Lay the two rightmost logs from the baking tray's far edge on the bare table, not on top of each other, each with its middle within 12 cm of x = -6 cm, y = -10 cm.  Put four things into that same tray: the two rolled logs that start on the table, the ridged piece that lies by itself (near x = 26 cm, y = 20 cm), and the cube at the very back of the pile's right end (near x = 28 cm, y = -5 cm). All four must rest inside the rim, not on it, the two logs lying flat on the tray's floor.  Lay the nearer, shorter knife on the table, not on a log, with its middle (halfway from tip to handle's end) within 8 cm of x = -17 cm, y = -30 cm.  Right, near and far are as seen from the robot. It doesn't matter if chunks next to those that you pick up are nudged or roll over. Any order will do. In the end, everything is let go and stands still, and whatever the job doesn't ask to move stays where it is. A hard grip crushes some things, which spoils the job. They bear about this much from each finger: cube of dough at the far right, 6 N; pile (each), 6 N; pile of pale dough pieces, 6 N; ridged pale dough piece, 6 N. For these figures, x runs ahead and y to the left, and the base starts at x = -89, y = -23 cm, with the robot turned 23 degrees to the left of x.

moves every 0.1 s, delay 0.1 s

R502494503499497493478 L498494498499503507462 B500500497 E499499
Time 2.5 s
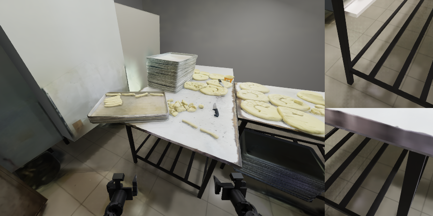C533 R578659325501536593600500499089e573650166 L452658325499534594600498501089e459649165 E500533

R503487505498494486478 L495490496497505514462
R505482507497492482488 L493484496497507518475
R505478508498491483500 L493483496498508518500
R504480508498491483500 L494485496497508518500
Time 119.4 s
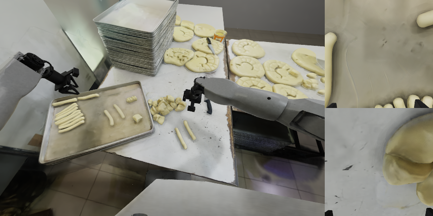C561 R544666359499598519402495521066e627589283 L371632356525596510540499408056e360580242 E502560

R530504505501498498500
R530502507502496499500
R536503509502495498500
R530501506501498498500
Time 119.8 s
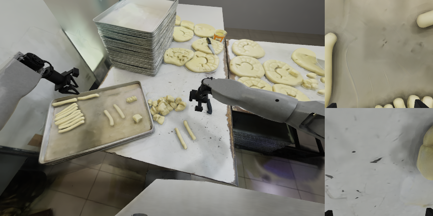C561 R555668361499598520401496516066e632587279 L371632356525596510540499408056e360580242 E502560

R529500508501499498500
R530500509502496499500
R537501511503495498500
R530501507e510498490
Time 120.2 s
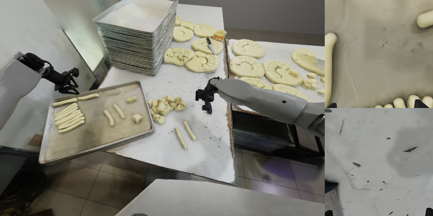C561 R566669365499597523401497510066e636585276 L371632356525596510540499408056e360580242 E502560

R529504506501499498500e508500490
R528509506501497499500
R528512503500497499500
R530517503500498498500
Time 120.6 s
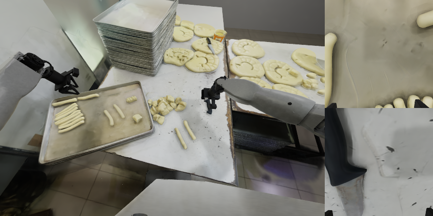C561 R576671368500597526400498507066e639585273 L371632356525596510540499408056e360580242 E502560

R526519504501498499500
R519524502
R512526499499499499500
R507521498
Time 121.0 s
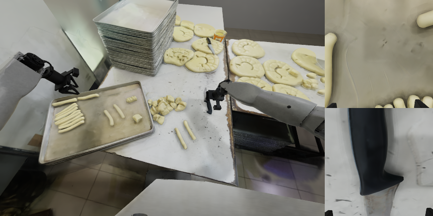C561 R586678371501596527400499505066e640586271 L371632356525596510540499408056e360580242 E502560

R500516498
R499513499
R500513500
R500512499
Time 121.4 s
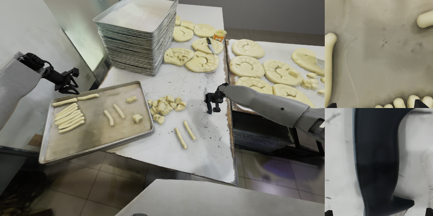C561 R587684370501597526400500504066e639588272 L371632356525596510540499408056e360580242 E502560

R500510498
R500509498
R500508499
R501508499
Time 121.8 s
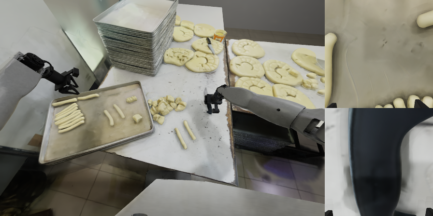C561 R587688370501597526400500504066e637590272 L371632356525596510540499408056e360580242 E502560

R500507499e497507497
R500504499e498506497
R500504497
R501502497
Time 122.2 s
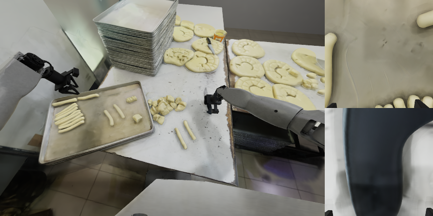C561 R587690371500596527400499504066e637592272 L371632356525596510540499408056e360580242 E502560

R501501498
hold
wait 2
R501500499500500499460
R500500499500500499460
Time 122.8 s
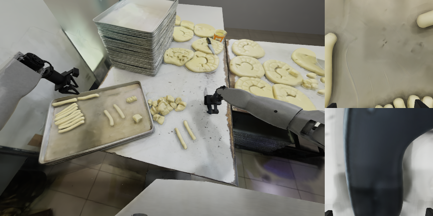C561 R587690370501596526400500504059e636592272 L371632356525596510540499408056e360580242 E502560

R500499500500500500472
R500499500500500500493
R500499500500500500494
R500499500500500500494
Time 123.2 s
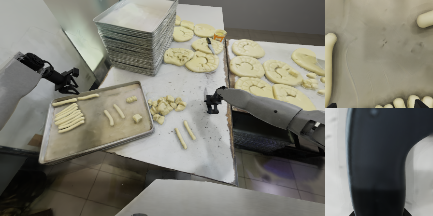C561 R587690370501597526400500504030e637592271 L371632356525596510540499408056e360580242 E502560

R500499500500500500494
R499499500500500500504
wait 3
R500485500500500500507
R500472499
R500466493
R504462494502500500500
R505470482502499500500
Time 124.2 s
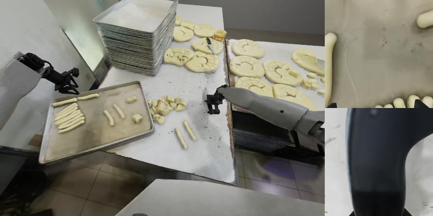C561 R586684367501597525400500503030e640589269 L371632356525596510540499408056e360580242 E502560

R504479472
R504488479
R504495477500499500500
R503496471
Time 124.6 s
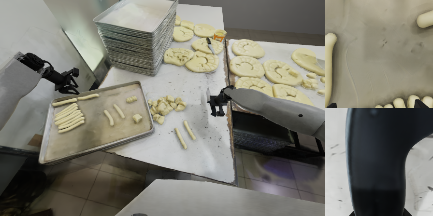C561 R587677358501597526400500501030e647585263 L371632356525596510540499408056e360580242 E502560

R501495462500498501500
R505497476
R506497477
R503496473501499500500
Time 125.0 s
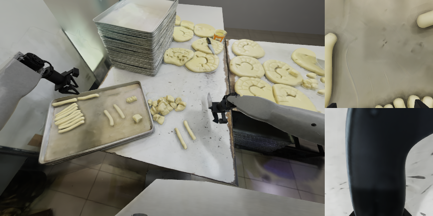C561 R587677346500597525400500499030e652583256 L371632356525596510540499408056e360580242 E502560

R499495464
R504498476
R504500474500499499500
R503497472
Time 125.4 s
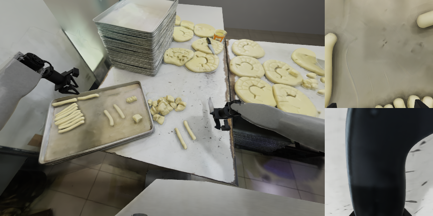C561 R587677334499597525400500497030e656581249 L371632356525596510540499408056e360580242 E502560

R500495464501498501500e512495473
R505497476e508498479
R505501473
R502499468500499499500
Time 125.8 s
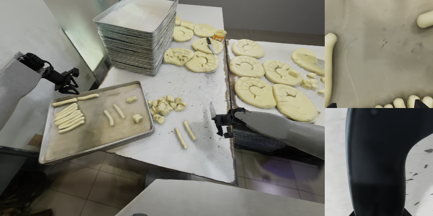C561 R587676323499597526400500495030e660579241 L371632356525596510540499408056e360580242 E502560

R500496463
R503497476
R505498476500500500500
R503497472501499500500
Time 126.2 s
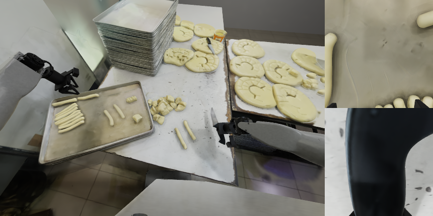C561 R587677311499597525400500493030e663577234 L371632356525596510540499408056e360580242 E502560

R502496464500498500500
R503499474
R502499475
R500496473502499500500
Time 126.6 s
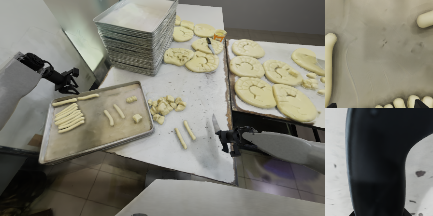C561 R588677300499597524400501491030e665573227 L371632356525596510540499408056e360580242 E502560

R500495464e506490474
R502499472e504493480
R502501470499499500500e504492481
R501501464
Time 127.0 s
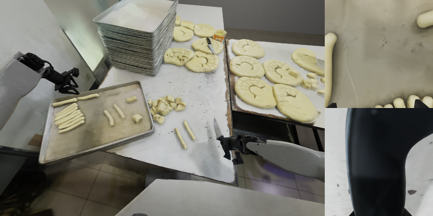C561 R588676290498597526401501490030e667571221 L371632356525596510540499408056e360580242 E502560

R501500461500498501500
R502500476
R503503477
R502505476501499500500
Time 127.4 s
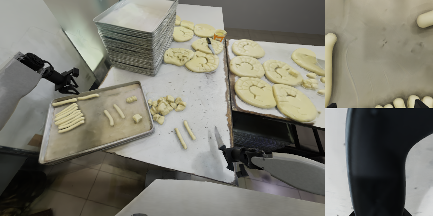C561 R589677277497597525401501487030e668567215 L371632356525596510540499408056e360580242 E502560

R500504479
R501511480
R500512490
R499512492
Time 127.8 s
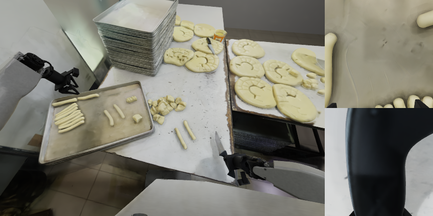C561 R589681269497597526401501486030e669566212 L371632356525596510540499408056e360580242 E502560

R499513494
R500511498
R500509502e498509498
R500507502e498508497
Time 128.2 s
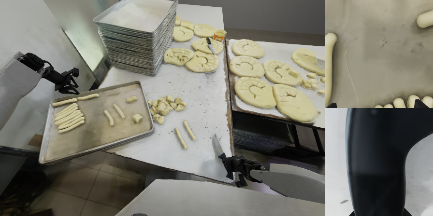C561 R589686267497597526401501486030e668569213 L371632356525596510540499408056e360580242 E502560

R499509498
R499512492
R499510495
R500506503
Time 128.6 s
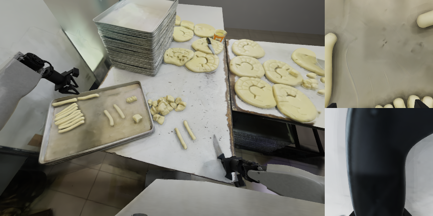C561 R589690266497597525401501486030e667572212 L371632356525596510540499408056e360580242 E502560

R500502504
R501500503
R501500502
R501500502
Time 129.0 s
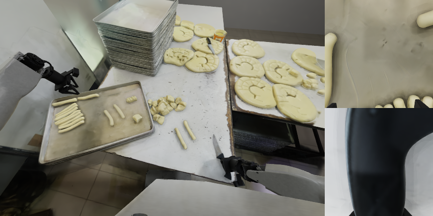C561 R589690267497597526401500486030e667572213 L371632356525596510540499408056e360580242 E502560

R501500502
R501500502
R501500502
R501500502
R501500502500500500526
R501500502500500500526
R501499501500500500516
R499498501
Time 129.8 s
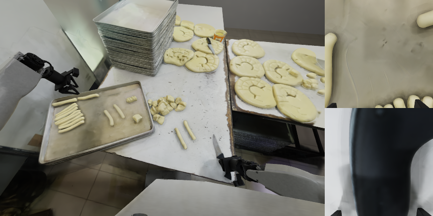C561 R589691267497597526401501486054e667573213 L371632356525596510540499408056e360580242 E502560

hold
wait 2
R500481500
R501464500
R507450501
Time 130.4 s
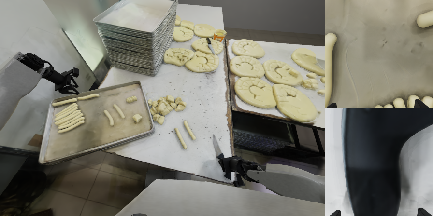C561 R588687266496597525401499486054e668570212 L371632356525596510540499408056e360580242 E502560

R514446502
R521448499
R517467498
R521466497
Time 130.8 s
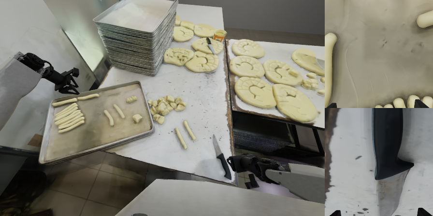C561 R592668267496596526401500486054e670555205 L371632356525596510540499408056e360580242 E502560

R527460495
R536449495e495430466
R543450496e490427465
R542453493e486428465
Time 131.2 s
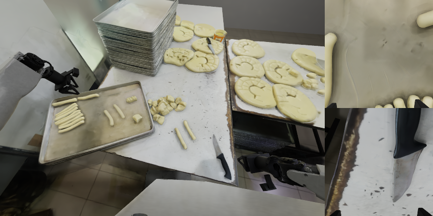C561 R600656267495596527401499486054e670539197 L371632356525596510540499408056e360580242 E502560

R529467490e488448475
R519480493e492467485
R509492496
R499501496
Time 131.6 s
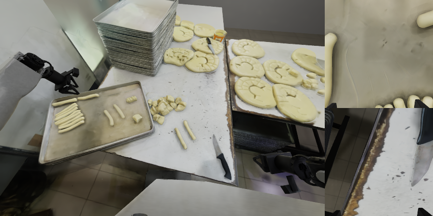C561 R609645266497596527401501486054e667523189 L371632356525596510540499408056e360580242 E502560

R498501497
R499500497
R499500498
hold
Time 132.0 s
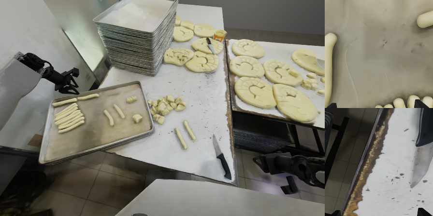C561 R609645265497596527401500486054e667523189 L371632356525596510540499408056e360580242 E502560

hold
hold
hold
hold
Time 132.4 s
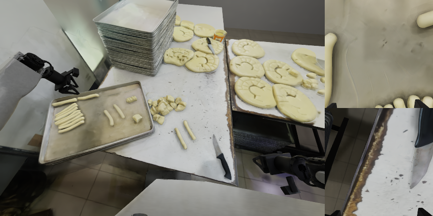C561 R609646265497596526401500486054e667523189 L371632356525596510540499408056e360580242 E502560

hold
hold
hold
hold
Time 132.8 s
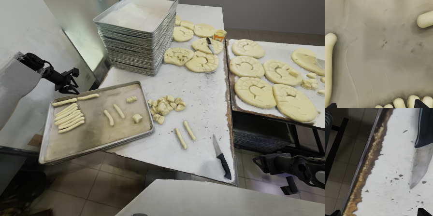C561 R609646265497596526401500486054e667523189 L371632356525596510540499408056e360580242 E502560

hold
hold
hold
hold
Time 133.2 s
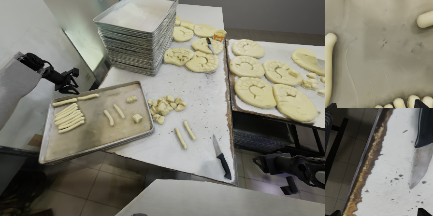C561 R609646265497596526401500486054e667523189 L371632356525596510540499408056e360580242 E502560

done
